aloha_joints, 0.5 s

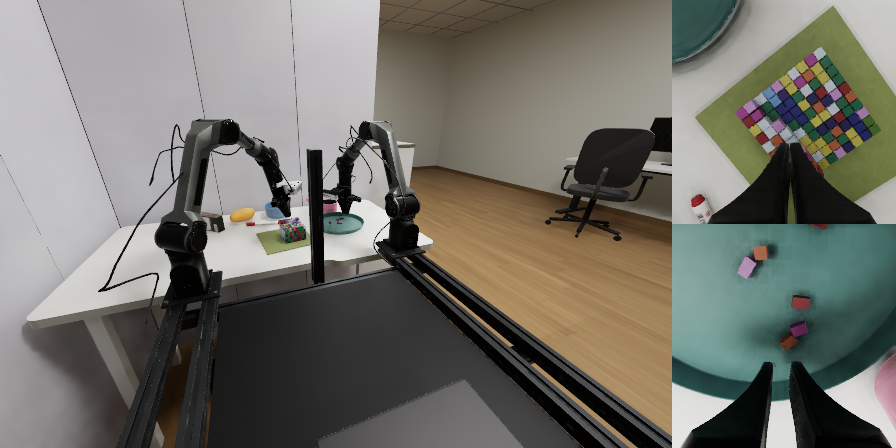R joints 5 120 -78 -5 50 -111, 392 -283 40, 1 -4 -100, 87 49 -1, 12. L joints -36 122 -88 -16 60 90, 302 4 97, -10 -23 -97, -87 48 -2, 0. Camera -613 165 442, 85 -34 -39, -37 -93 0
[-0.620, 2.128, -1.539, -0.287, 1.050, 1.566, 0.00, 0.089, 2.093, -1.361, -0.088, 0.872, -1.943, 0.12]

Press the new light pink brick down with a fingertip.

[-0.620, 2.128, -1.540, -0.287, 1.049, 1.566, 0.00, 0.052, 2.122, -1.384, -0.018, 0.895, -1.392, 0.11]
